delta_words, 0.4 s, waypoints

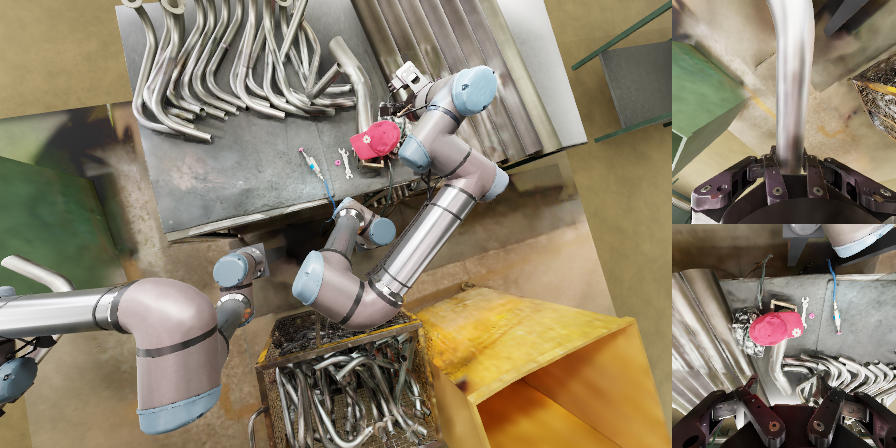R 257 576 410, -9 87 48, -98 1 -21, 87. L -797 661 -379, -32 88 -35, 87 12 -48, 39. Camera 992, 11 99 8, 99 -11 0

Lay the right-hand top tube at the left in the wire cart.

L right 3 down 19 near 163 tipaway 1 ccw 22 tipleft 4 close 39
